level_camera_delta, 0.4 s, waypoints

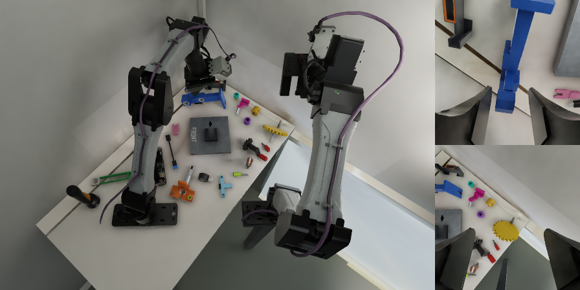R 227 533 471, -3 54 84, 100 2 2, 87. L -72 741 630, 23 97 5, 7 3 -100, 46. Camera 837, 1 88 47, 100 -1 0

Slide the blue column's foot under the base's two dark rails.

L515517501497512498499
